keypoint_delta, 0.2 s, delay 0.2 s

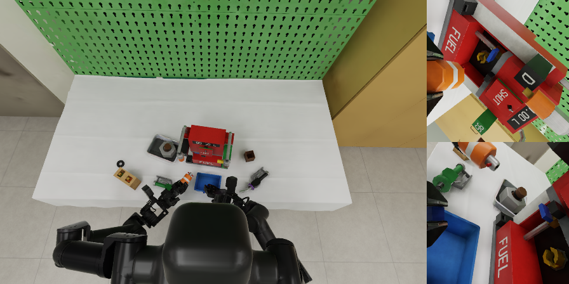R -11 1130 254, -64 52 56, 75 57 33, 16. L -133 1079 262, 68 9 73, 57 -69 -45, 38. Camera 1249, 2 91 42, 100 -2 0

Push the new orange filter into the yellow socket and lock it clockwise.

R453501522549527532531499522 L500500500478526517522474483
